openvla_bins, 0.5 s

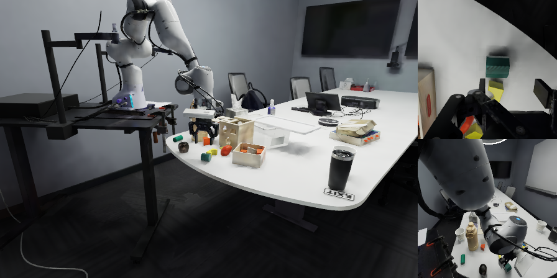R -24 19 1182, 0 95 32, -95 -10 29, 69. Camera 490, 0 -95 -32

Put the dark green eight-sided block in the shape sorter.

127 139 130 127 132 129 203
